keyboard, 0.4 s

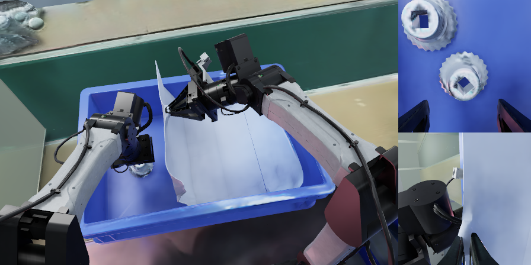R -60 525 375, -89 45 -2, 44 89 6, 9. L -171 696 338, -4 97 24, 99 0 17, 62. Camera 788, 0 86 51, 100 0 0

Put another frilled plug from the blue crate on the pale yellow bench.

R> x9 L> d1 f8 w2
